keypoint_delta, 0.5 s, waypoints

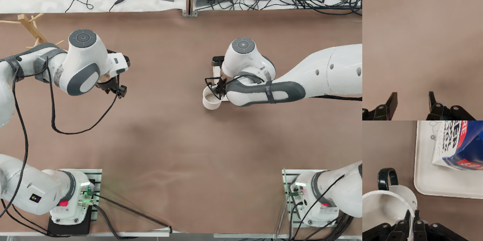R 178 930 443, -3 100 -1, 99 3 11, 6. L -288 832 402, -6 100 2, 94 7 -34, 50. Camera 1052, -1 95 32, 100 1 0

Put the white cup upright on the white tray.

R683487483500500502489500501 L500500500504500498495499501
